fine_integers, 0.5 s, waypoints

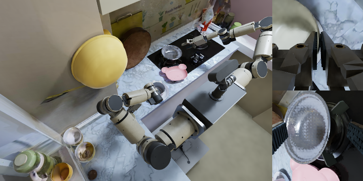R 513 -415 153, 62 39 -68, -25 -72 -64, 75. L 329 343 84, 18 39 -90, 79 -61 -11, 4. Camera -67 571 1070, 43 -33 -84, -61 -79 0
51314,-41463,15270,-23638,6109,-7269,7450,32853,34279,8368,-25438,-12144,-4857,380

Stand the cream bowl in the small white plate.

51296,-41444,15263,-23651,6109,-7279,7542,31933,35645,8360,-25047,-12653,-4908,0
